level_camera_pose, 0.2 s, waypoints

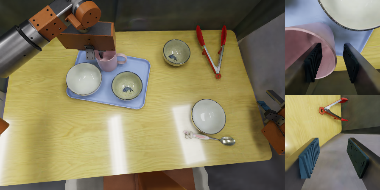R 460 500 156, -7 49 87, 7 -87 49, 41. L -134 536 328, -1 99 11, -100 -1 0, 32. Camera 629, 7 95 31, 100 -7 0
R615625289493549587507413549041 L467634332499599511400499500032

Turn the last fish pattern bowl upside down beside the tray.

R598625309487566574541435564033 L470622324500599511400500500036
